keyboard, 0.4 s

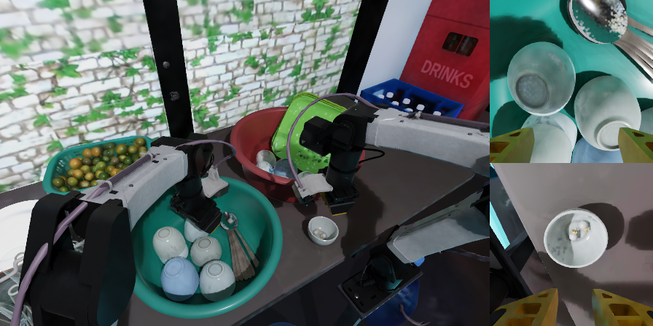R 212 509 407, 2 100 -3, -19 3 98, 23. L -115 547 393, 3 99 10, 81 4 -59, 58. Camera 651, 0 67 74, 100 0 0

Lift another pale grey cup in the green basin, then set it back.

R> w1 x1 L> a11 f1 w21 i3 q18 l2
